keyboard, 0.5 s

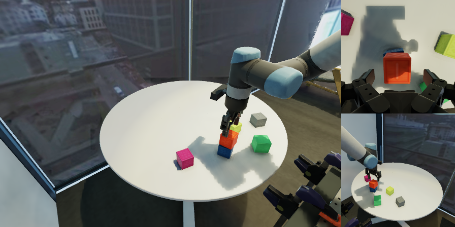R 213 439 507, -1 100 0, 66 0 75, 85. Camera 569, -3 57 82, 100 5 0

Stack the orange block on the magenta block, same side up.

> f32 x40
